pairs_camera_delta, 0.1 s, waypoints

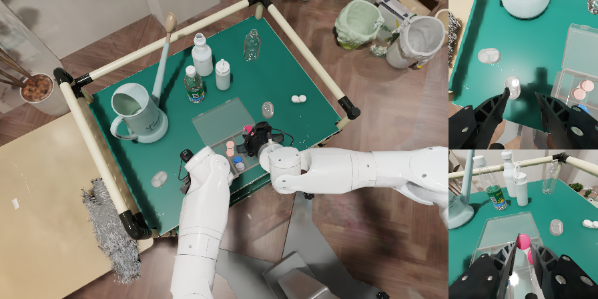R 80 -63 888, -27 -43 86, 95 -27 17, 28. L -83 87 876, -19 13 97, 72 -66 23, 49. Camera 940, -1 -28 -96

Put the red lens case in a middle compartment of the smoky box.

R: position x=-26 y=+19 z=+9 rotation rx=+2.0 ry=-1.8 rz=+8.3 grip=-28 | L: position x=-34 y=+17 z=+14 rotation rx=+1.5 ry=-0.3 rz=-3.5 grip=+8
